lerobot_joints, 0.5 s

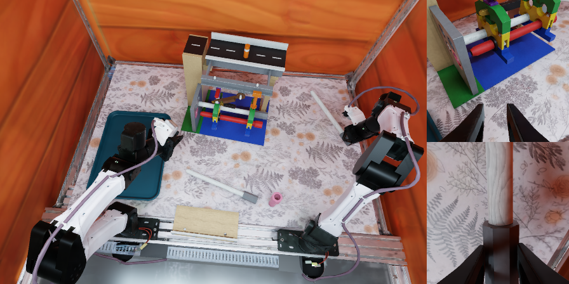R joints -26 117 94 -59 -10 -52, 392 -477 70, 19 10 -98, 42 -91 -1, 28. L joints -14 53 27 -1 25 13, 285 160 170, 67 -61 -42, -67 -74 0, 22. Camera -135 19 940, 47 2 -88, 8 -100 2
{"right_j1.pos": -25.9, "right_j2.pos": 117.2, "right_j3.pos": 94.2, "right_j4.pos": -58.9, "right_j5.pos": -10.1, "right_j6.pos": -51.8, "right_grip.pos": 30, "left_j1.pos": -14.2, "left_j2.pos": 52.6, "left_j3.pos": 26.6, "left_j4.pos": -1.3, "left_j5.pos": 24.9, "left_j6.pos": 12.5, "left_grip.pos": 24}

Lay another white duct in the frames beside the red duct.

{"right_j1.pos": -25.8, "right_j2.pos": 91.9, "right_j3.pos": 70.9, "right_j4.pos": -40.3, "right_j5.pos": -15.4, "right_j6.pos": -77.4, "right_grip.pos": 0, "left_j1.pos": -14.2, "left_j2.pos": 52.6, "left_j3.pos": 26.6, "left_j4.pos": -1.3, "left_j5.pos": 24.9, "left_j6.pos": 12.5, "left_grip.pos": 24}
